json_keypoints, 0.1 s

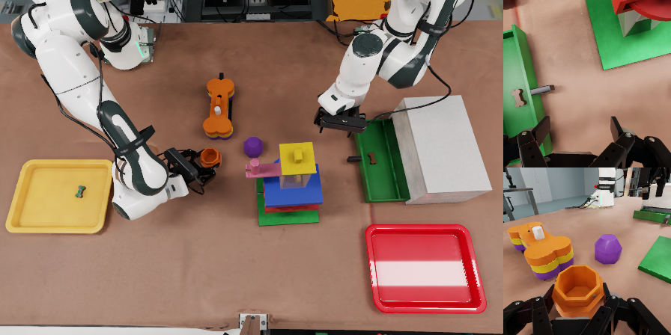R 465 -147 47, -64 62 -45, 69 72 0, 71. L 403 271 119, 15 -3 -99, -18 -98 0, 88. Camera 874 25 1039, -35 -3 -93, -1 100 -2
{"right": {"points": [542.3, -221.0, 100.7, 433.4, -179.6, 46.7, 496.5, -113.9, 46.7]}, "left": {"points": [384.9, 273.8, 237.4, 392.8, 218.0, 118.7, 412.6, 323.7, 118.9]}}

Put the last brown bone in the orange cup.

{"right": {"points": [542.3, -221.3, 100.6, 447.4, -165.4, 46.6, 482.8, -128.6, 46.6]}, "left": {"points": [419.9, 349.5, 229.4, 424.7, 304.6, 106.0, 424.9, 411.5, 113.7]}}
